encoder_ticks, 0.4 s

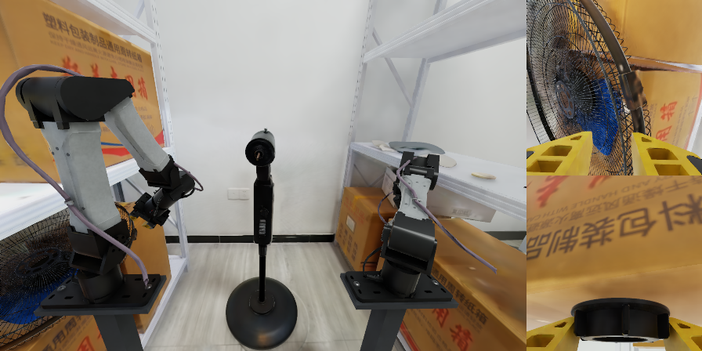R joints -38 165 125 -42 32 -110, 369 -709 625, -21 -49 -85, 93 -36 -2, 50. L joints -15 92 33 -26 -50 -13, 247 376 781, 26 72 -64, 12 -68 -72, 24. Camera -308 -4 1127, 95 -3 -32, -3 -100 2
1615,3920,3474,1573,2408,795,50,1872,3094,2419,1751,1482,1897,24

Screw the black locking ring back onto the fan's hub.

1627,3899,3448,1572,2402,825,8,1872,3094,2419,1751,1482,1897,24
